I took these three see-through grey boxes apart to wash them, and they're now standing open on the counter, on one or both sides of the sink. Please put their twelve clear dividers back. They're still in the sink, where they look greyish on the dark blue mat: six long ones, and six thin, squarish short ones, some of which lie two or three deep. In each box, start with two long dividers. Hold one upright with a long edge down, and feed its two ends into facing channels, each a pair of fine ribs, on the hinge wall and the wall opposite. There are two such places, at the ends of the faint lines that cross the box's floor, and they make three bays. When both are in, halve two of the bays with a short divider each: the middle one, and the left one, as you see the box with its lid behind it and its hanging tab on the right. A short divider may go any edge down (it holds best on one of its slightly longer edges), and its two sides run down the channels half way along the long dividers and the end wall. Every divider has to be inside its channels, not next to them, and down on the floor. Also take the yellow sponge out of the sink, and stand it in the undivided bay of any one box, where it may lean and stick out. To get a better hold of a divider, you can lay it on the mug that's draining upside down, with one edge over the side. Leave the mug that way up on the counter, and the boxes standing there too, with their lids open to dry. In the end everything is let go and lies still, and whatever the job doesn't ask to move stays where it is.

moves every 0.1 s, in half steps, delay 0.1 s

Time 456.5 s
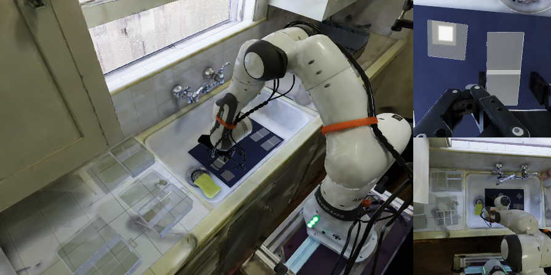C546 R519751455501600501425500566056e550588413

R500542510
R498540514
R496538514
R496538514
R496536514
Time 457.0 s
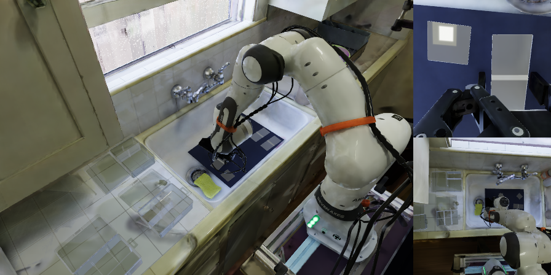C546 R519756454501600501425500566056e549591414

R496534514
R496528514
R498524514
R498520512
R498520512
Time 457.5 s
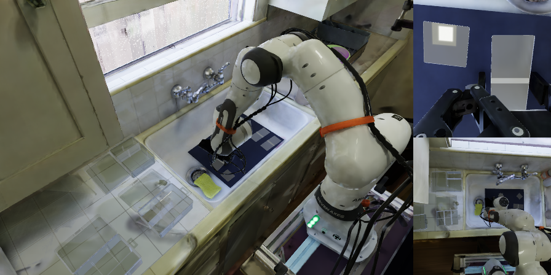C546 R519758454501600501425500566056e548593415

R498518512
R498518510
R498514506
R498508504
hold
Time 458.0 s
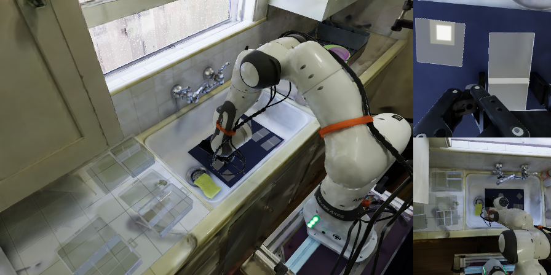C546 R519760456501600502425499566056e548595415

hold
hold
R498496500498500500460
R500498498498500500460
R502498498498500500460
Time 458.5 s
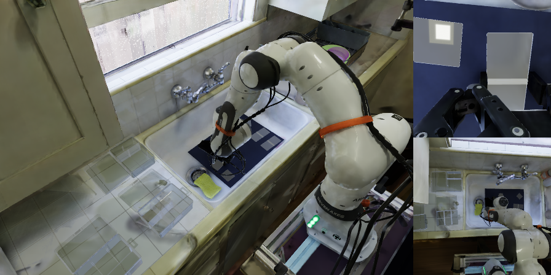C546 R519760456501600503425499566049e548596415

R502496494498500500460
R504496494498500500460
R504494494498500500460
R504494494
R504494494
R504494494
R504494494
R504494494
R504494494
R504494494
R504494494
R502494494
R502494494
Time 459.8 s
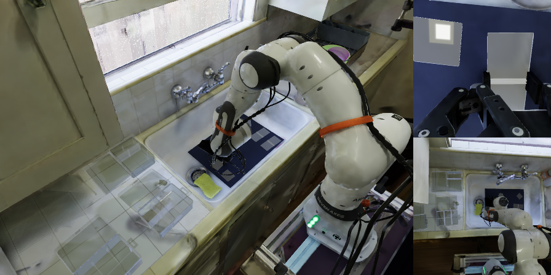C546 R519760456501600503425499566046e548595415

R500494496
R500496498
R498496498
hold
hold
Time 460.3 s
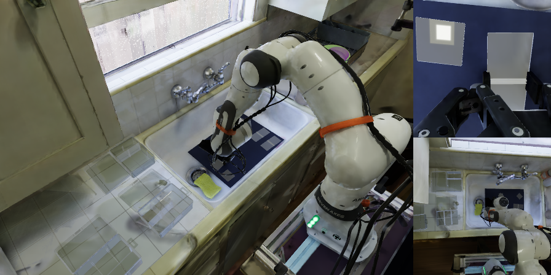C546 R519759456501600502425499566046e549594415

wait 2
R508470506500498500490
R516438512500494500490
R539410525500486500490
R561394535500480500490
R587390546498470500490
R605394554498464500490
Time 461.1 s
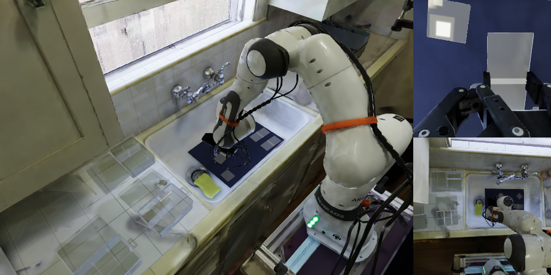C546 R523749460501600502421499561046e554586415

R613398559498460500490
R615402559500460500490
R611404559500458500490
R607406556500458500490
R603406558500456500490
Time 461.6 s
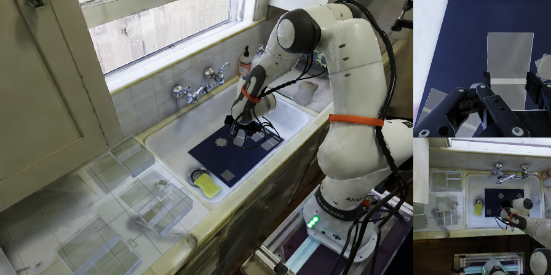C546 R547729473500600501408499538046e575570416

R603406560500456500490
R603406562502458498490
R605408564502458498490
R603408566502458498490
R602410568502458498490
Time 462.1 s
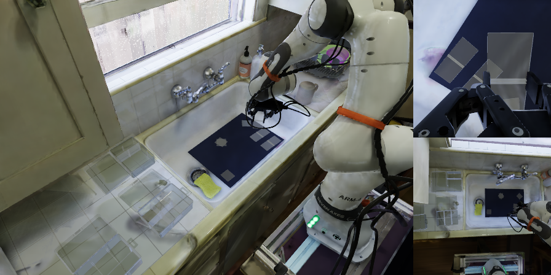C546 R567712484499600500401499513046e591561411

R602410576502458498490
R602410580502458498490
R600414582502460500490
R600418586502460500490
R590432580500464500490
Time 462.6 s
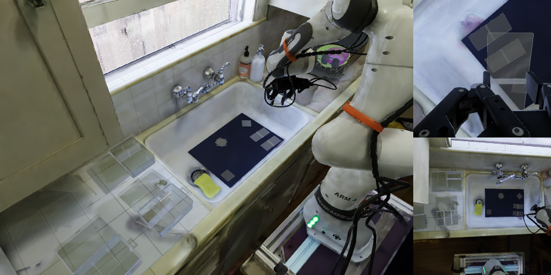C546 R586697494500600500401500489046e600555406

R580446576500468500490
R572456572502472502490
R547474559502482502490
R549480559502482502490
R553484563502480502490
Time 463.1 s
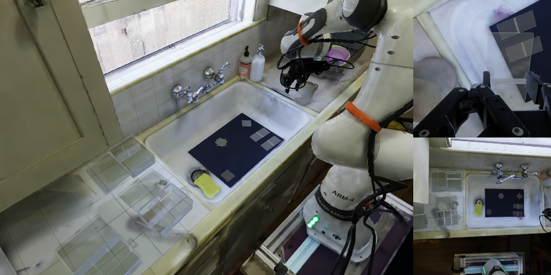C546 R602685503501600499405501469046e606555405

R564482571502478502490
R553490565502484502490
R552496567502486502490
R549502565502486502490
R545506563502486502490
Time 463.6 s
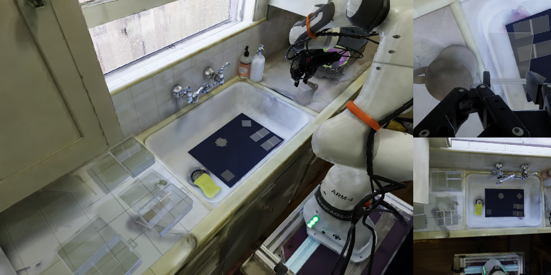C546 R612680510501600499410500457046e609556406

R545506561502488502490
R537508555502492502490
R529518549
R523524545
R517530540
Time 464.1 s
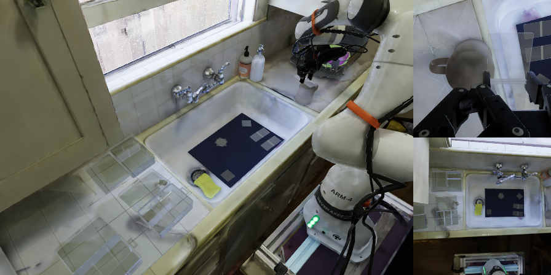C546 R618680514500600499412500452046e612559408

R517532538
R519532536
R521530536502500498490
R521526534
R517522534
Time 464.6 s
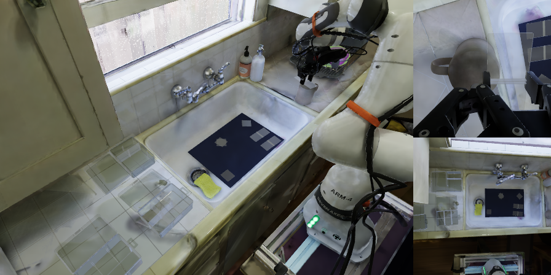C546 R619682515499600498413498451046e613561410

R515518532
R515516530
R513516528
R513514526
R513514524
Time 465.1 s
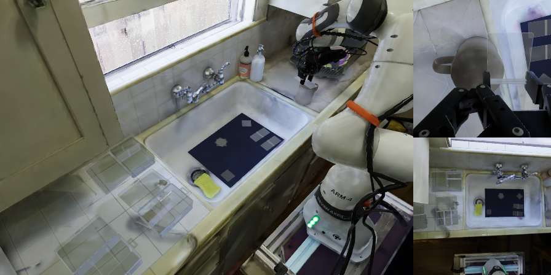C546 R620683517499600498413498451046e613563411

R510512518
R504508512
R500502508
R498498502
R498496500
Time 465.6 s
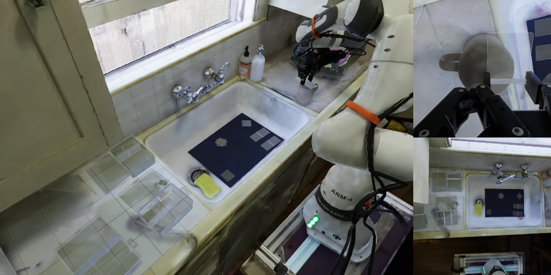C546 R622685520500600499413500451046e614565414

R500496498
R500496496
R500498496
R500498496
R500496496
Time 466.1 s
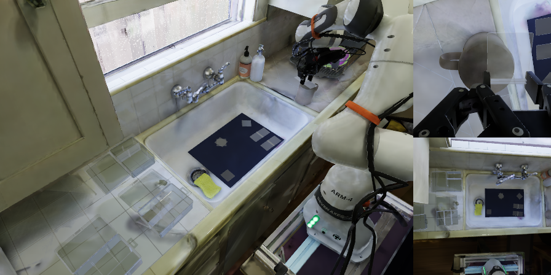C546 R622685520500600499413500451046e614565414

R500498496
R500498496
R500498496
R500498496
R500498496
R500498496
R500498496
R500500496
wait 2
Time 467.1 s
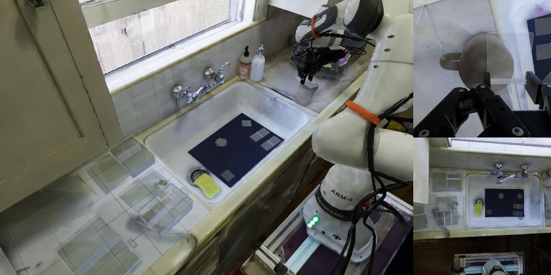C546 R622685519501600499412500452046e613565413

hold
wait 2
R500506500
R500512498
R502518498
R502516498
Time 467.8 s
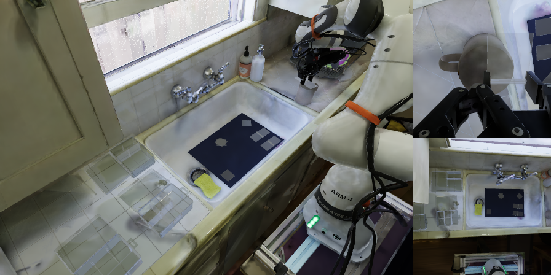C546 R622685519501600499412500452046e613565413

R502518500
R500520502
R500518504
R498516506
R500512508
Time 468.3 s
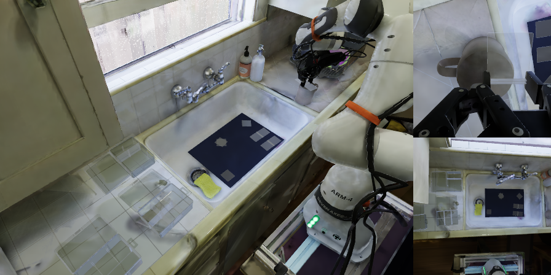C546 R622687518501600499412500452046e614565413

R500512508
R500510508
R500510508
R498510508
R498510508
R500506508
R500502508
R500498508
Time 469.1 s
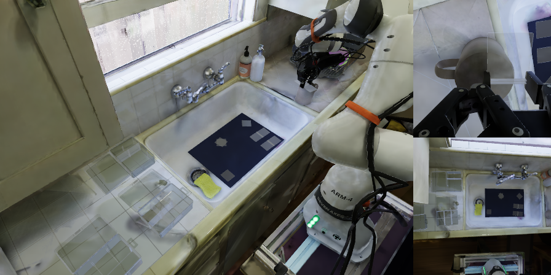C546 R622689518501600499412500452046e614565414

R500496506
R500498504
hold
hold
R500500496
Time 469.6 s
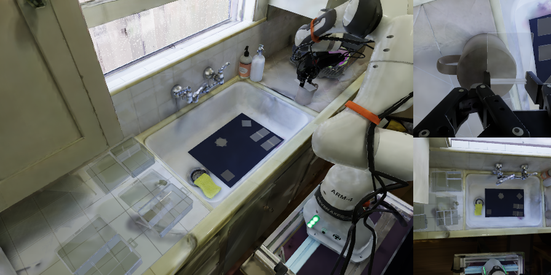C546 R622689519501600500413501452046e614566414

R500500496
R500498496
R500498496
R500498496
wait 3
R500504498
